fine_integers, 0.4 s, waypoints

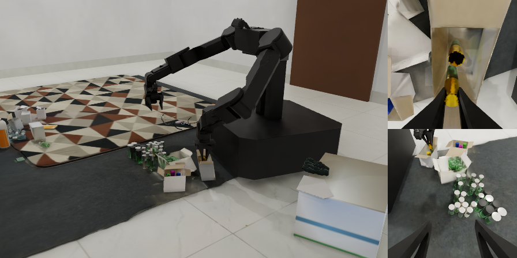R 444 -331 255, 1 81 -58, 100 -1 0, 59. L 324 128 111, 2 4 -100, -98 18 -2, 17. Camera 954 1681 879, -33 -88 -34, -94 35 0
44373,-33102,25515,-16604,-16444,-8537,5915,32352,12766,11093,-19848,23765,270,1721

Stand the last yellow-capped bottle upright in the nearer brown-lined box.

44367,-33070,25525,-16603,-16443,-8537,5994,32261,12925,7988,-19913,23713,354,1095
